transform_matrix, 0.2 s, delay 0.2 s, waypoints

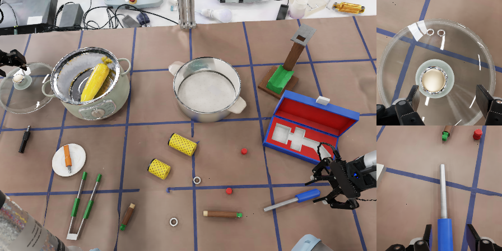R 279 -342 78, -14 46 -87, 97 26 -1, 45. L 730 634 113, 24 8 -97, 32 -95 0, 70. Camera 174 -15 800, 41 3 -91, -2 -100 -5
right matrix: -0.223 0.965 -0.136 0.279 0.846 0.261 0.465 -0.342 0.484 -0.011 -0.875 0.078; gripper: 0.045
left matrix: 0.917 0.317 0.240 0.730 0.307 -0.948 0.081 0.634 0.253 -0.001 -0.967 0.113; gripper: 0.070

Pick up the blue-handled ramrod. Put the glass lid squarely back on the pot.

right matrix: -0.230 0.964 -0.136 0.275 0.835 0.267 0.481 -0.338 0.499 -0.003 -0.866 0.073; gripper: 0.044
left matrix: 0.901 0.362 0.239 0.730 0.351 -0.932 0.092 0.653 0.256 0.001 -0.967 0.100
